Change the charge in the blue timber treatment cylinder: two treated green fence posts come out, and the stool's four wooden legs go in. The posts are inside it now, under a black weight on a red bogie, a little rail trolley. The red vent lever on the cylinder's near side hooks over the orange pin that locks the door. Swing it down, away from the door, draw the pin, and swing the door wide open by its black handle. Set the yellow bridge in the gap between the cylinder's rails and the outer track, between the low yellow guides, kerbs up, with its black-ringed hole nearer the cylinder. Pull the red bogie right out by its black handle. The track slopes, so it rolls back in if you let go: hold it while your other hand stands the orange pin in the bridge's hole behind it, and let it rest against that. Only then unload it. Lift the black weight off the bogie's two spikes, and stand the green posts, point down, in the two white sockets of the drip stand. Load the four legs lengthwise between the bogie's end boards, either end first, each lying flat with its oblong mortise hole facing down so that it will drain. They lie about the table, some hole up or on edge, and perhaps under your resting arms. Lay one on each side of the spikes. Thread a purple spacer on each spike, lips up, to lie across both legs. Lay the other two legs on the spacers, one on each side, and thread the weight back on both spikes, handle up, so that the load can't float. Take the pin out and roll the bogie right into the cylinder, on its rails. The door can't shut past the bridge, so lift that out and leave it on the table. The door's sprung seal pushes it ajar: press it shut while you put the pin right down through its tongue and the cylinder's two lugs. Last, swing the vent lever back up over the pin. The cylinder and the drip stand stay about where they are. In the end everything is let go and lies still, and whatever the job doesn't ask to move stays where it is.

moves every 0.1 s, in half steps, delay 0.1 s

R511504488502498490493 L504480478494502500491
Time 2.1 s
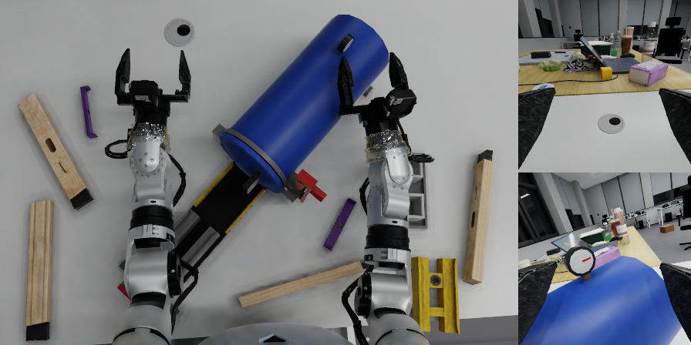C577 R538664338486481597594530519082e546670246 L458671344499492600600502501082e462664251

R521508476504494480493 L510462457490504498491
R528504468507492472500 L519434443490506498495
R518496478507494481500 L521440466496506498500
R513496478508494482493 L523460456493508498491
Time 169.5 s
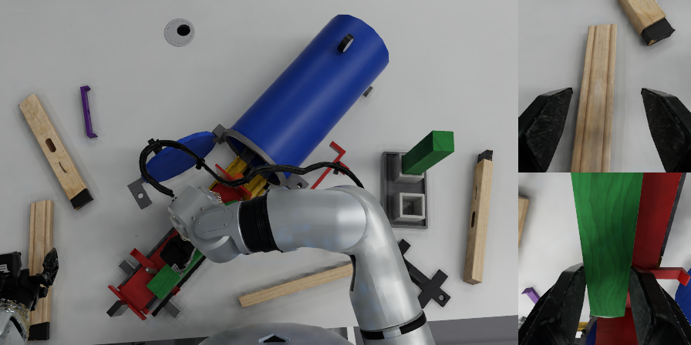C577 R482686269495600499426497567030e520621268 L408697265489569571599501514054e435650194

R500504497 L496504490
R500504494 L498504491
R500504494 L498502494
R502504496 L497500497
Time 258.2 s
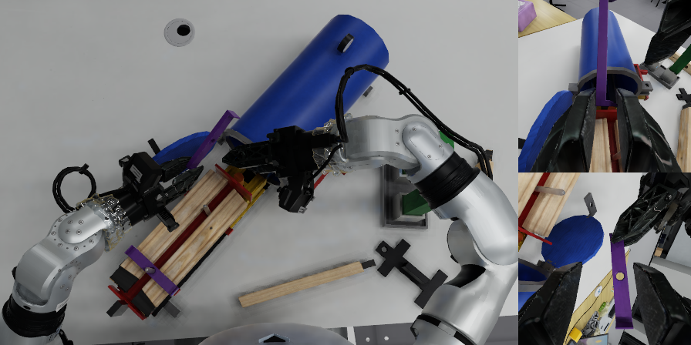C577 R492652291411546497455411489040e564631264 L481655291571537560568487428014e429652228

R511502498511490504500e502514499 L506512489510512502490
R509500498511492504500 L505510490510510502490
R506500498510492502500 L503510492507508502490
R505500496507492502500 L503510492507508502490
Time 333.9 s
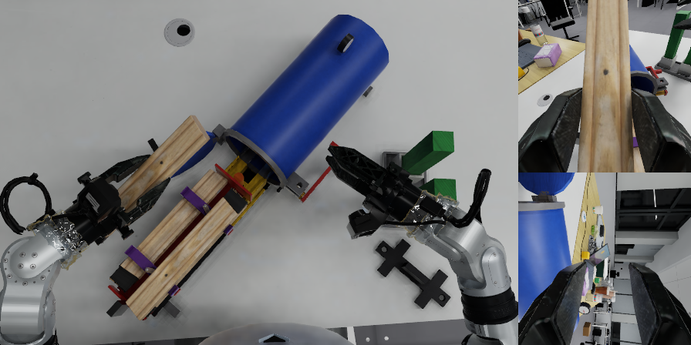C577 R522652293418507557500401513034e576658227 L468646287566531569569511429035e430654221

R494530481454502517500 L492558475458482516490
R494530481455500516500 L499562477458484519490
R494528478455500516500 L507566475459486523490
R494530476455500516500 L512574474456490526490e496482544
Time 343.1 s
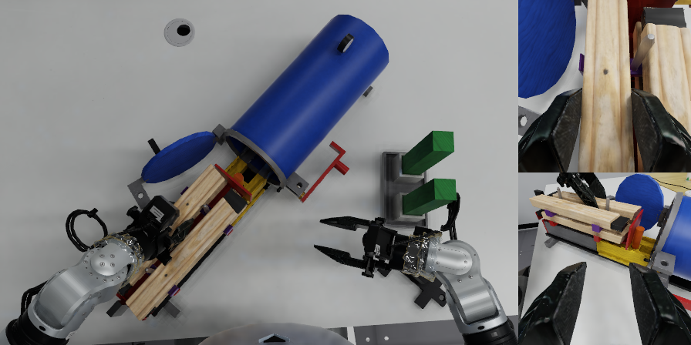C577 R520671267407525527528500596034e578654214 L471681279541573554578503437035e426647221

L499506496497500503507
L499504496
L499504496
L500502497
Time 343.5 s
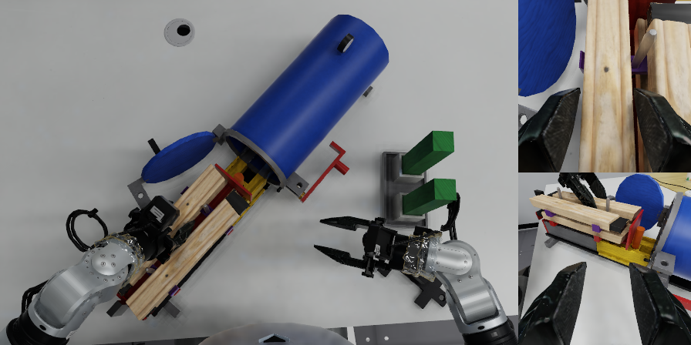C577 R520671267407525527528500596034e578654214 L471681279541574554578503437042e426646221

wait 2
R523520493495506491500 L494476490
R546538486488512481500 L486448481
R550540488490512480500 L486442481
R554536492493512477500 L477444477500498494500
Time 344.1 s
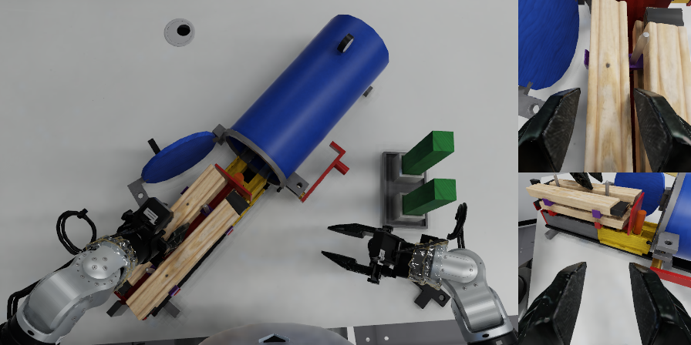C577 R525676264411533530533504594034e579651210 L469675276540575553578503437042e425643218

R560540490492514475500 L465446472502498490500
R553534491493512477500 L465452478503498492500
R549528492494512478500 L451460484510496494500
R552526492493512477500 L438472478509494489500
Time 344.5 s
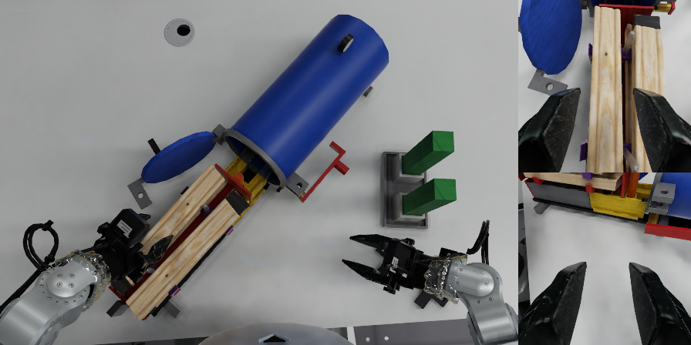C577 R533682262417545534540505592034e579647206 L464668271545572553578497437042e425641210

R557530489490514477500 L424478471509492489500
R559528491490514477500 L420476469513492494494
R560526490492516475500 L420476469513492494494
R559526488492514475500 L423478467513494494500
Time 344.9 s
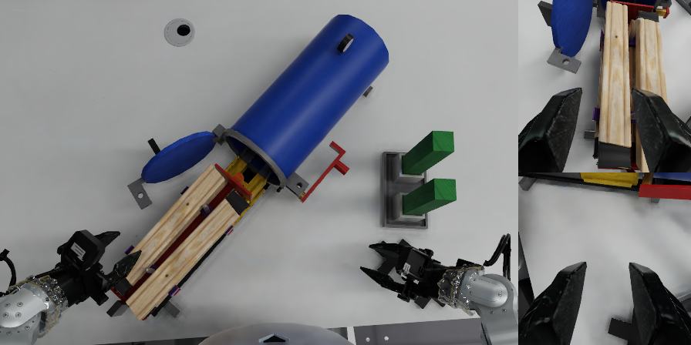C577 R542687259427558536548505588034e580643203 L452665264549566557580491441036e430643197

R560522490490514474500 L429486459513494497495
R562520488489514475500 L432494448513494499495
R562518488489516475500 L438498445511496501500
R562516488490516474500 L461512438508500509500
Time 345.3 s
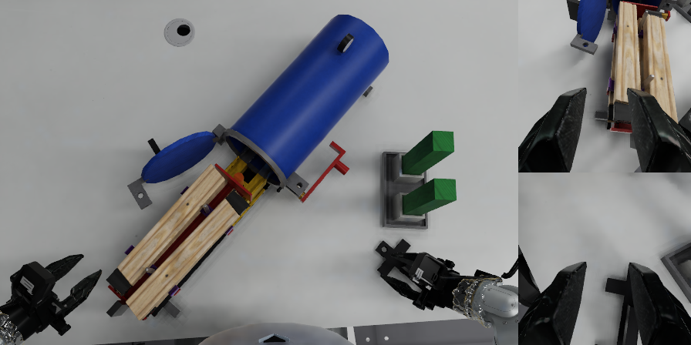C577 R551691256438569537555504583034e579639200 L441664256550559564582492443032e437644187

R562514488490516474500 L483526432505502514500
R557510489490514477500 L497532433500504516500
R540506494494508484500 L501522456499506514500e530476468
R536504495495508486500 L509522465495508512500e520466474
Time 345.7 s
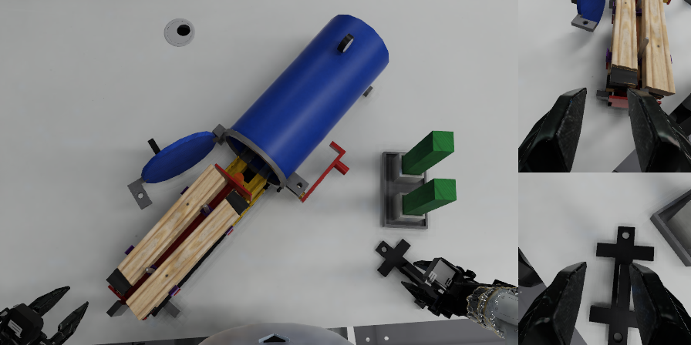C577 R559693254450578537561502579034e579636198 L439668246546560565582500443032e445644181

R534504494495508486500 L516520470492508509500
R536504492495508486500 L520518474494506508500
R530502495495506488500 L517518477491506508500
R526500496496506490500 L513518478492504507500
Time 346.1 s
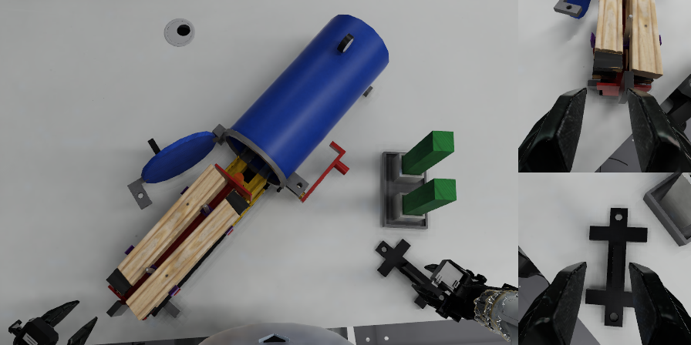C577 R563693252456582537564500577034e579635198 L442671242546564561579502439032e448640177

R524502497496506490500 L510514481494502505500e509472486
R521502497498504491500 L508514479494502505500e509468486
R521502497498504491500 L511512482493504504500
R523502496496504493500 L512508487
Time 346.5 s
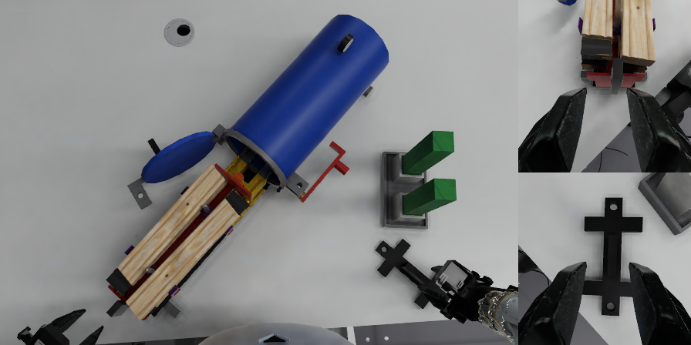C577 R565694252459584536566499575034e579634198 L443673239545568559578503437032e449637176

R520502496496504493500 L508510485494502502500
R517502498498504494500 L505508488
R513500497498502494500 L502506490
R510500499 L501504492
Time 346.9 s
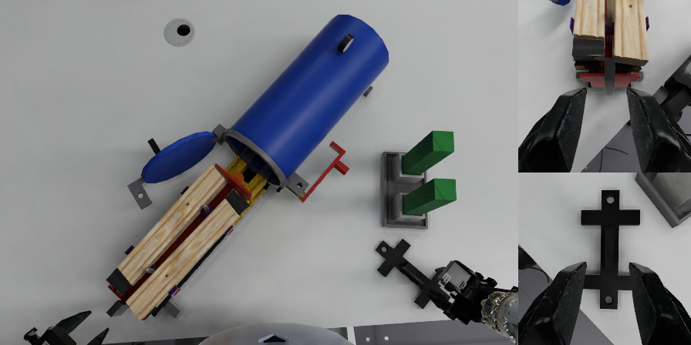C577 R567694252461585536567499574034e579634198 L444674239545568558577503436032e450637175

R510500499 L499504490
R510500499 L499504490
R508500501 L499504490
R508500501 L499504490
R508500501 L499504490
